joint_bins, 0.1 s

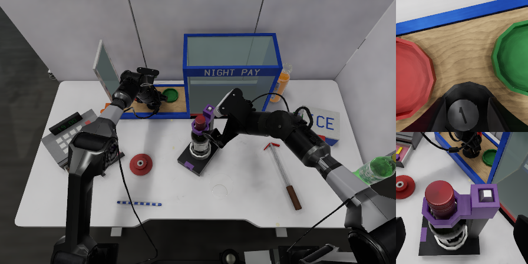R joints 27 91 -70 36 36 -52, 351 -48 253, 42 63 -65, 83 -56 -1, 99. L joints -13 141 -122 1 54 -1, 558 189 49, 33 -7 -94, -20 -98 0, 37. Camera -4 -9 855, 47 2 -88, 2 -100 -1

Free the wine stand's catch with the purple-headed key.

128 128 128 128 128 128 255 128 123 128 129 134 125 93
